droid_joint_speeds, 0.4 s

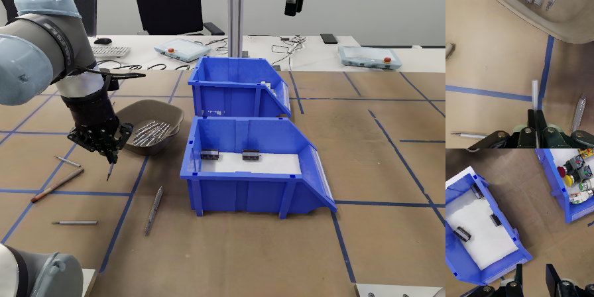R joints 103 -85 80 -86 -90 -47, 492 -126 382, 1 0 -100, 86 -50 1, 28. L joints -87 -76 -138 -56 90 -5, 332 260 115, 0 0 -100, 15 -99 0, 5. Camera -68 -18 508, 74 5 -67, 5 -100 -2

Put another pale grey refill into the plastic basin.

[0.00, 0.00, 0.00, 0.00, 0.00, 0.00, 0.68, -0.03, -0.68, 0.65, 0.03, 0.00, 0.55, 1.00]
